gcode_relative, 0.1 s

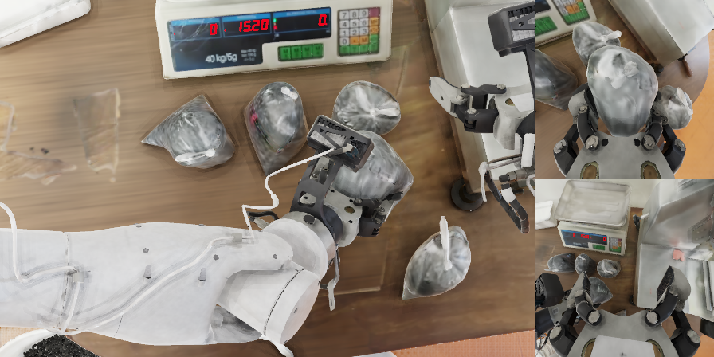R 454 -243 279, 81 11 -58, 14 -99 0, 119. L 378 -124 109, 51 -60 -62, -60 -76 25, 82. Camera 231 19 875, 21 -3 -98, -12 -99 0

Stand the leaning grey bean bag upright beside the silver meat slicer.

T1 G91 G1 X0.0 Y0.0 Z0.0 A0.0 B0.0 C0.0 S119.4
T2 G91 G1 X2.8 Y-12.1 Z-6.0 A-1.9 B-3.7 C-1.2 S42.0
